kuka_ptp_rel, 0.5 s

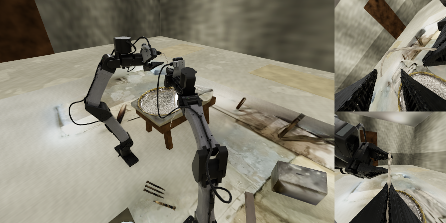R joints 59 102 117 -2 -15 3, 231 167 561, 26 94 22, 96 -27 0, 2. L joints -15 70 127 -60 4 50, 245 238 599, 95 -32 -6, -25 -60 -76, 51. Camera -287 -409 847, 55 62 -56, 74 -67 0

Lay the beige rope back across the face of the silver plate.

R: GRIP(0.0)
L: PTP_REL {A1 -0.76, A2 2.36, A3 1.17, A4 0.74, A5 -0.84, A6 -0.08}
L: GRIP(50.3)
